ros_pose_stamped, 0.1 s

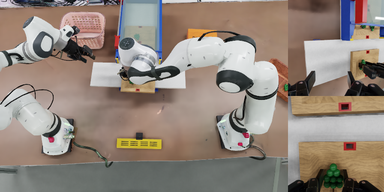R 257 66 155, 0 0 -100, -8 -100 0, 40. L 328 300 268, -3 -53 -85, -5 -85 53, 66. Camera -304 -4 1267, 38 1 -93, -2 -100 -1
right_pose: {position: {x: 0.2566, y: 0.0661, z: 0.1554}, orientation: {x: 0.999, y: -0.041, z: 0.001, w: 0.002}}
right_gripper: {position: 0.0402}
left_pose: {position: {x: 0.3285, y: 0.3001, z: 0.2678}, orientation: {x: 0.961, y: -0.027, z: -0.006, w: 0.276}}
left_gripper: {position: 0.0656}

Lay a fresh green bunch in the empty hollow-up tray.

right_pose: {position: {x: 0.2554, y: 0.0644, z: 0.1521}, orientation: {x: 0.999, y: -0.041, z: 0.001, w: 0.002}}
right_gripper: {position: 0.0413}
left_pose: {position: {x: 0.3285, y: 0.3001, z: 0.2679}, orientation: {x: 0.961, y: -0.027, z: -0.006, w: 0.276}}
left_gripper: {position: 0.0654}
